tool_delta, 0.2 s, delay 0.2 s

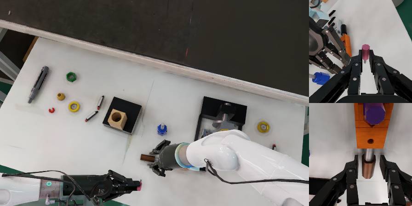R -9 917 123, -42 91 7, -17 0 -99, 37. L -62 869 31, 91 41 4, -26 65 -71, 13. Camera 931, 0 94 35, 100 0 0

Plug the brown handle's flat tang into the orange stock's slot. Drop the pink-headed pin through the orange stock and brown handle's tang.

R499499481498499501503 L500500500500500500487
